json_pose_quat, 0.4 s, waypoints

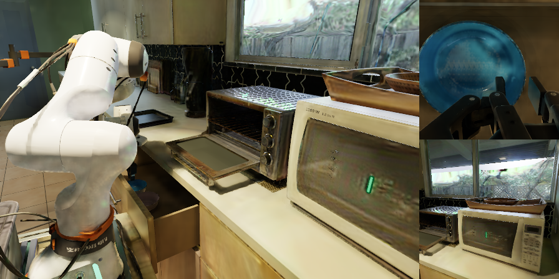R 196 597 88, 1 -1 -100, -11 99 -1, 30. Camera 20 -596 685, 42 84 -34, 90 -44 0
{"arm": {"position": [0.196, 0.597, 0.088], "rotation": [0.003, -0.057, 0.998, -0.005], "gripper": 0.030}}

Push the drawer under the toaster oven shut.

{"arm": {"position": [0.187, 0.591, 0.229], "rotation": [0.030, -0.086, 0.996, -0.004]}}
